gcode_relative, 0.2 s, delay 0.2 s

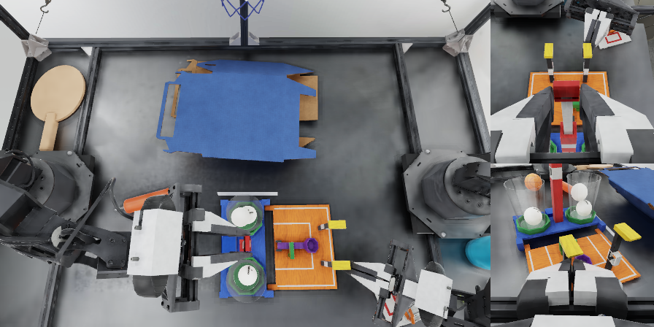R -157 -190 86, 34 86 -38, 94 -35 2, 0. L -119 6 265, 2 -89 -47, -100 -2 0, 20. Camera -127 0 688, 29 1 -96, 0 -100 -1

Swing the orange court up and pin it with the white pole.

T1 G91 G1 X0.3 Y-0.1 Z0.2
T2 G91 G1 X-0.2 Y0.9 Z19.9 A0.2 B0.1 C0.0 S8.7
